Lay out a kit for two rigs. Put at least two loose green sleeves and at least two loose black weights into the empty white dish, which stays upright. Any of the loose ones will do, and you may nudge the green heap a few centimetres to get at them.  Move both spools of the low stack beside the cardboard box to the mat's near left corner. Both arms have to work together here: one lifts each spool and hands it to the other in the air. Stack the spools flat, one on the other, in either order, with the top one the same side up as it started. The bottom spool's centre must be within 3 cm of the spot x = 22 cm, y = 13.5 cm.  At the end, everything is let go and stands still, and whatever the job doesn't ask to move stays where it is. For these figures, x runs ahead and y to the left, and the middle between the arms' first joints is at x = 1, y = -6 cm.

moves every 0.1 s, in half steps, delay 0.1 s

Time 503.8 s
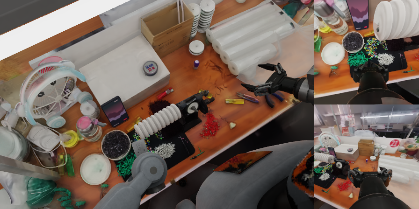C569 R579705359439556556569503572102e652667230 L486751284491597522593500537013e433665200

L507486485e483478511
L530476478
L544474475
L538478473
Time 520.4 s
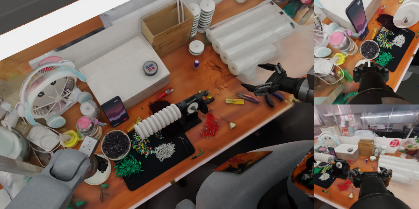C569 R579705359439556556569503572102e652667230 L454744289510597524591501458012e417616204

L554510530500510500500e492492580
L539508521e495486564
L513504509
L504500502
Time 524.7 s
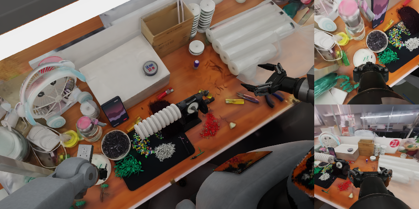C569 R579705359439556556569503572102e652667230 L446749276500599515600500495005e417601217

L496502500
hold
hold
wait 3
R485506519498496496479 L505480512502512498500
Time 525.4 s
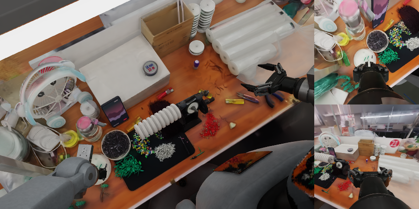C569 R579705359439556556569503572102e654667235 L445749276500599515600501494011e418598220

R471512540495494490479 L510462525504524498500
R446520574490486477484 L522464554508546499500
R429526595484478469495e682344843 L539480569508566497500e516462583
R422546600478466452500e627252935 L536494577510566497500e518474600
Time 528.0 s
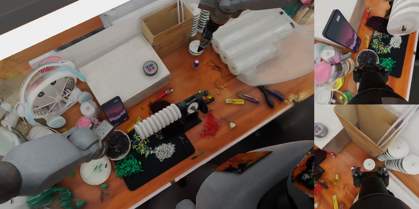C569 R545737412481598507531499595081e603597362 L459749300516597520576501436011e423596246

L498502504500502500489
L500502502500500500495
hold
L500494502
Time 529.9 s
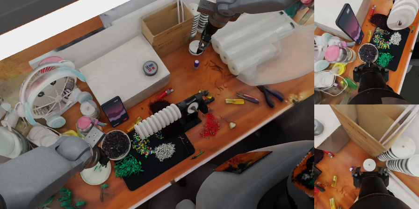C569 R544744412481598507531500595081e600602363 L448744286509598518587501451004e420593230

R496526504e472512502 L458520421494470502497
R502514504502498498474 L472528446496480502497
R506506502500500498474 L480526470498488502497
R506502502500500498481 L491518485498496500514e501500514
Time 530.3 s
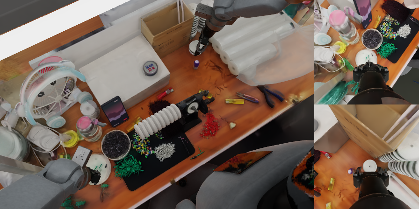C569 R543747413480598507531500595065e596604363 L442748274506599516594500465004e419594219

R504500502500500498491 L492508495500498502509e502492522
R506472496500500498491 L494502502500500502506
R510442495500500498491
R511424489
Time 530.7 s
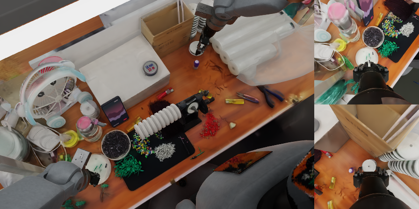C569 R544743412481598506531500595065e598600362 L442749273505599516594501466013e419594221

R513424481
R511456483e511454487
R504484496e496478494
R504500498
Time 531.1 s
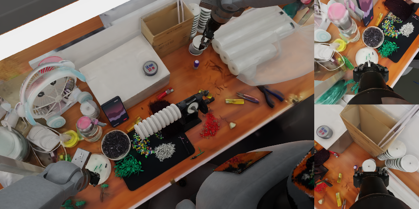C569 R546733410481598507531499595065e601592360 L441749273505599516594501466013e419594221

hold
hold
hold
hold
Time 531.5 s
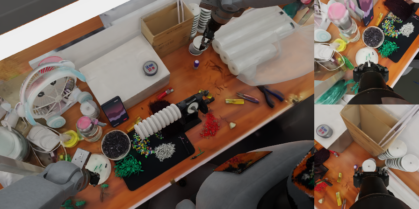C569 R546733409481598507531499595065e602589359 L441749273505599516594501466013e419593220

hold
R509472485 L500474498
R518448471 L500450498
R524416450500494502490 L521412514504504498540
R528400428500488504490 L539388521506508494540
R517392413499478508490e559404438 L558380534513516491540
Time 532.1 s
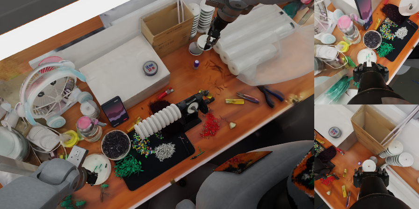C569 R550719400480598506527499596065e610579353 L444734275507598518593500464042e423584213

R507396402497472508490e551410434 L561386537515522489540
R500404398499466508490 L569388541517526487532e541432463
R488408397499464510490 L567390545519528485519e539442463
R476420388497462510490 L573396546521530486506
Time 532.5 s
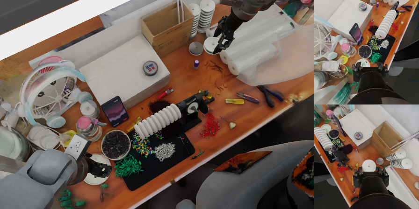C569 R550699380473596500504501600065e620564341 L457710284520594527585496448083e429572204

R464428387497460512490 L574402550521530486500
R451446382497458512490 L584410555521532484500
R441458383499460512490 L587414563523532486500e491520483
R431474382499460510490 L593424565521528486500e482526503
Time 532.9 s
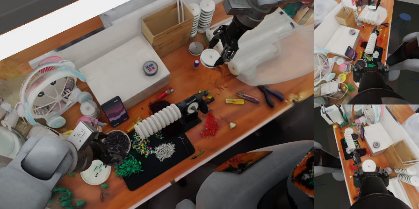C569 R540687358467594490476502597065e624558335 L474692295537586534571497430084e432568201

R425486382499460510490e483506515 L599432568519526485500
R420498386499464508490e468514530 L601446568515524487500
R418506385497470508490 L601454572515522491500
R425508400498478506490 L589466565508512495500e492500578
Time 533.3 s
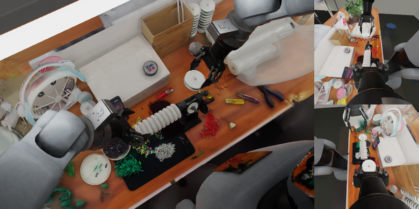C569 R523685336464592482453500588065e619557337 L495680308551578536558500419084e430570209

R436508413498484504490 L578472556504506498500e497500572
R455506438498490502490 L555482538
R471504458e471510514 L538486527
R487504481e489510511 L515496513
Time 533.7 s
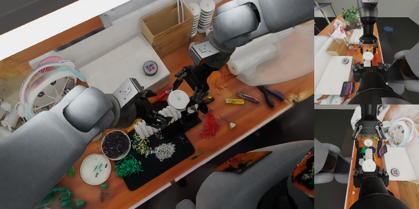C569 R513686323464591478447500585065e609558340 L508675317553577536556500417084e430568221

R495502490 L504498506
hold
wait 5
L508512505
L517526509
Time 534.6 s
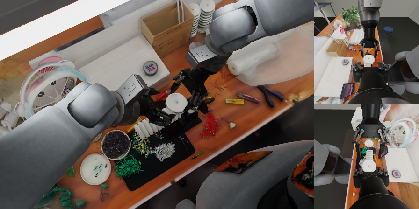C569 R513687321464591477447500585065e608558341 L508676318552577537556501417084e431568225

L525534510
L525534512
L521526512
L517518509
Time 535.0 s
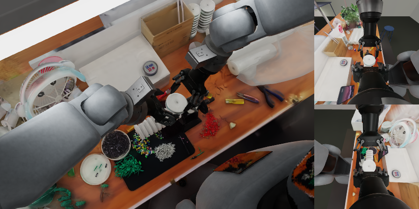C569 R513687321464591477447500585065e608558341 L513683320552577536556501417084e431569232

L510508505500500500469e495512512
L504502500500500500469e494510502
L500498500500500498477
L500500500500500500489
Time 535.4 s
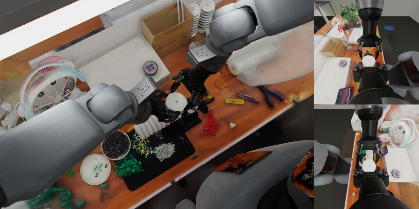C569 R513687322464591478447500585065e608558341 L514684321553577536556501417065e430571235

L500500502500500500489
L500500502500500500489
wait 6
R500500500500500500517
R500500500500500500517
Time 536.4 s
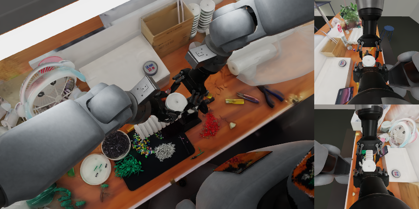C569 R513687322464591478447500585067e608558341 L514684321553577536556500417065e430571235

R500500500500500500514
L502500496
R500500504 L502500496
L502500496
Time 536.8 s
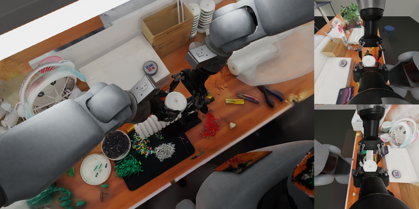C569 R513687321464591477446500584080e610558340 L514684321552577536556501417065e429571232

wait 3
R511480513 L481502485
R524462522 L460502471
R549462562502506498500 L434510443505498492490
R573474594502510498500 L420516420509498487490e454588336
R584490613502520496500e595524485 L415528403510498479490e463634297
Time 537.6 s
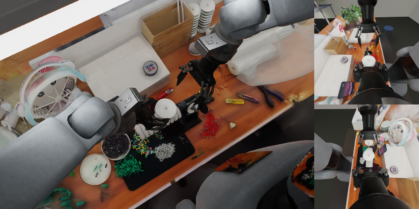C569 R523681331466591478448501586080e620558337 L501686310555574538555502417065e426581213

R584500613502524494500e583530488 L421526406514498473490
R578516612502526494500 L418538414514496475490
R575524616503530492500 L418546422514496475490
R569542616501532490500 L415572427511498485490e612786348
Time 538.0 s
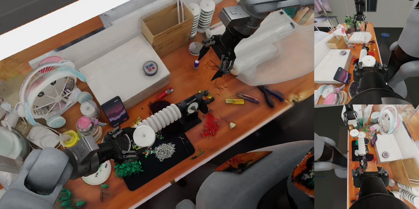C569 R540684354467593486464502593080e632563336 L489690294568559545555501416065e424600185

R559554617503532490500 L394610418502496494490e615828328
R548576610503532490500 L411636431498494500490e604886287
R538588605503532490500 L439634457498494502490e598894267
R527598598501532490500 L474616474500472500490e642842268
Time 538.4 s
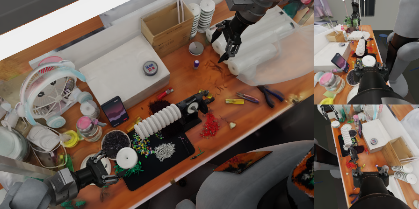C569 R549697376471596495486501599080e630569341 L474715279569557544554499416065e423596192

R519602596501530490500 L482606475500452504490e673746303
R509606593501528490500 L521600431492450503490e729744257
R503606592501526490500 L550588418490450501490e804788166
R491606592501522492500 L554580426492466501490e830816090
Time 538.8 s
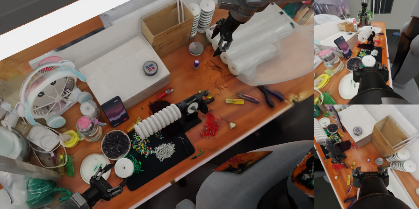C569 R552718395477597501507500600080e619581352 L471734275548559565579504439065e421604193

R483606593502518494500 L556574426492482497490e852822019
R476594580502510496500 L524550470500490496490e847790077
R471580570 L496534500e822748175
R474554550 L488524503e797718232
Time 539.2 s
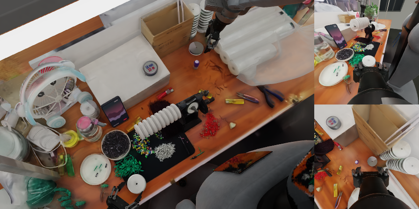C569 R547736411480598503515499599080e605595361 L483745265547559566581500442065e434622171

R481536537 L464518493498490504490e745660318
R491516517 L455518491496488506490e645588419
R494506506 L474510502500492504490
L490504503500498502516
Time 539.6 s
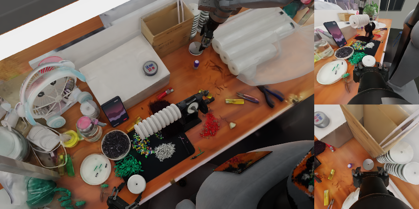C569 R545741415481598504515499599080e600602363 L480748264544560567583500445065e462643146

L496502500500498500516
L498502498500500500513
hold
hold
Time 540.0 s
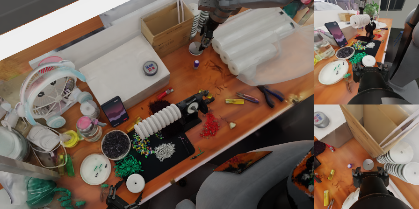C569 R545741415480598504515499599080e599602363 L479748265543560567584501445079e462643146

hold
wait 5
R500516498500502496500 L498474498
R500532496499502492500 L496448496
R498542496499500492500 L499404514498504502506
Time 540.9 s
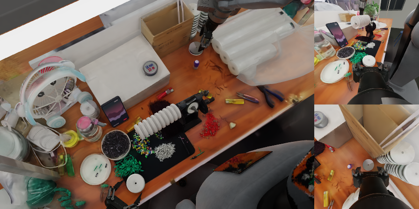C569 R545744415483598504516499599080e597604363 L478743264543560567584501445079e462639145

R496544500498500494500 L502376528496508502506
R498536502 L506358551498514506500
R500528502 L510364555495518508500e457452517
R500512502502500500474 L515366563495522508500e433460537
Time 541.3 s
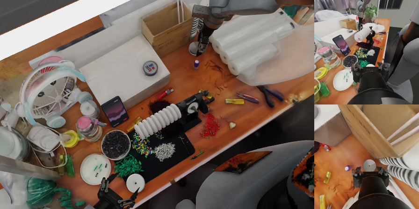C569 R544751414485599503516499599080e593609363 L477718271546565561580500440084e457630146

R500504500502500500474 L517372563493524510500
R500500500500500500481 L529382572493524512500
R500500502500500500491e486494499 L538388583495524512500
R504470500500500500491e498468496 L554402586493524510500e380444633
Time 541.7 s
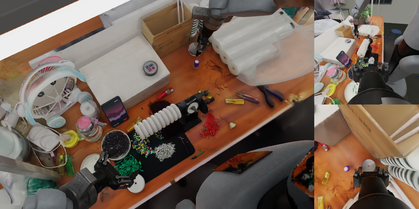C569 R544752414485599503516499599064e593609363 L481697284550570551571501429084e442625158

R508440497500498498491 L559416591493524510500e386426660
R511422489 L573436594493522510500
R516424479 L575448598495516510500
R513458483 L570462588498510506500
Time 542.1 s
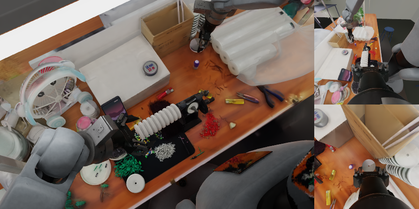C569 R545739412485599503515499599064e595600362 L498680305553576538558500418084e421611193

R506486494 L560470579498504504500
R506502498 L542484555e495454592
R504500500 L529488536e503456560
R504500502e488492497 L509496517
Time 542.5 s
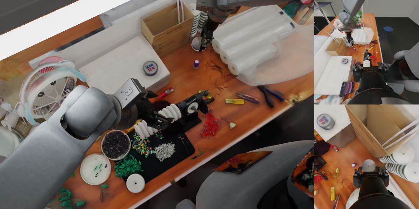C569 R546737411485599503515500599064e597596361 L508675317553577536556500417084e417603215

Re488492499 L502500506
hold
hold
hold
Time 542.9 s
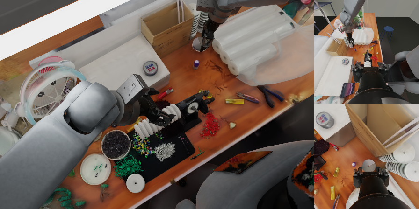C569 R546737411485599503515499599064e596596361 L508675317552577536556500417084e417601217

hold
hold
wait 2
R509472485
R518444469
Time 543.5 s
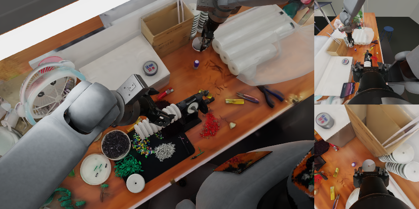C569 R546736410485599503515499599064e598592360 L508675317552577536556500417084e417601217

R526410448500496502490
R529394430500490502490
R520388415498482506490
R509392404497476508490
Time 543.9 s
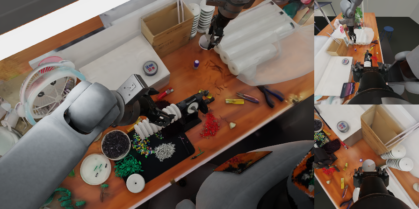C569 R551715399483599502508499600064e609577353 L508675317552577536556500417084e417601217

R498400396497474510490
R488404391497470510490
R479414384497468510490e541440439
R469422381497466510490
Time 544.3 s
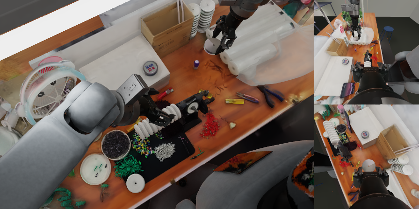C569 R549696378476597496488501599064e620563341 L508675317552577536556500417084e417601217

R455442376497466510490
R443454377497466510490
R431472374497466510490
R425484378497466510490e487502507
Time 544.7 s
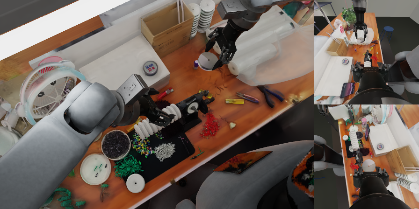C569 R537686354471595489465501594064e622557335 L508675317552577536556500417084e417601217

R419496378497470508490e470510522
R417506381497474508490
R426510392498480506490
R437510405498486502490
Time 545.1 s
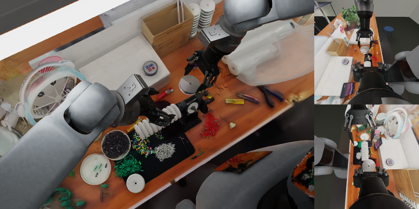C569 R520686332468593483450499586064e615557338 L508675317552577536556500417084e417601217

R457508433498492500490
R471506454
R488504479
R497504490
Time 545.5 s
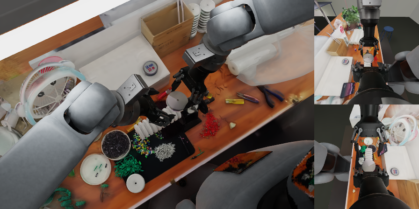C569 R513686322468593481447499585064e607557339 L508675317552577536556500417084e417601217

R502504496
R502502496
hold
hold
hold
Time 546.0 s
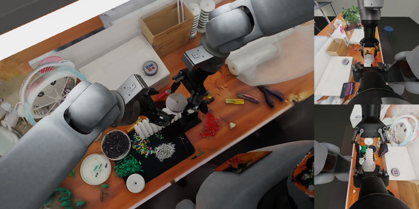C569 R514687322469593481447500585064e606557339 L508675317552577536556500417084e417601217

hold
L510512505504500496500
L517524511507500492500
L523536508503500492500
L525536510e503488534
L521528510e505476537
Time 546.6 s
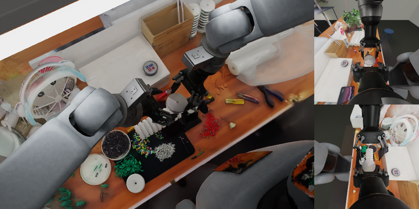C569 R514687322469593481447500585064e606557340 L513681320556573539557500418084e417602220

L511520509
L504510506500500500468
L502504500500500500468
L500502500500500500477
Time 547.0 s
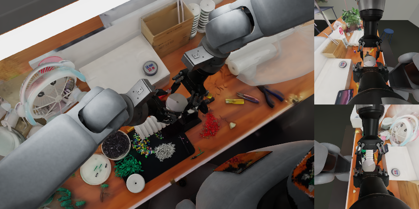C569 R514687323468593481447499585064e606557340 L514683321556573538556500417064e417600224

L498502502500500500489
L498502500500500500489
L498502502500500500489
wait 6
R498500498500500500517
R498500500500500500517
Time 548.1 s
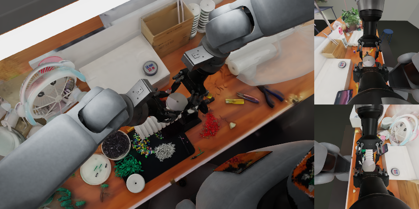C569 R514687322468593481447499585067e606557340 L514683321556573538556500417064e417600224

R500500500500500500513
R501502508
R501502508 L502498496
R501502508
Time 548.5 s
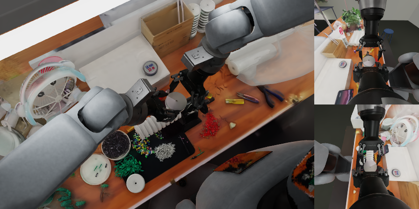C569 R513687321469593480447500585080e606557340 L514684322556573538556500417064e417600225

R502502506
R500502504
hold
R507480509 L479500482
R517462513 L456502467
